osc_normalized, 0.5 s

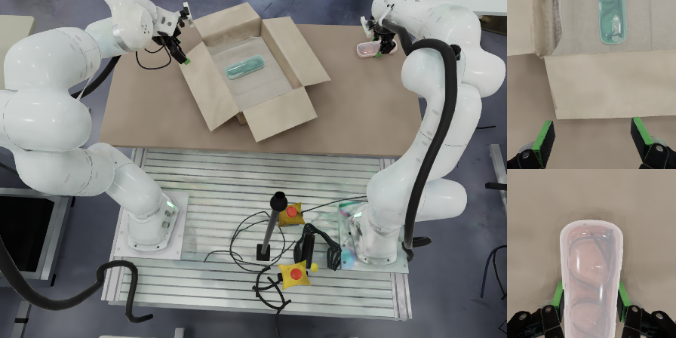R 682 -425 12, -3 10 -100, 97 24 0, 60. L 492 312 160, 18 -32 -93, -87 -49 0, 87. Camera -277 25 1095, 35 2 -94, 6 -100 0

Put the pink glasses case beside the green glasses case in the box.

[0.003, 0.002, 0.309, 0.000, 0.000, 0.000, 0.55, 0.000, 0.000, 0.000, 0.000, 0.000, 0.000, -1.00]
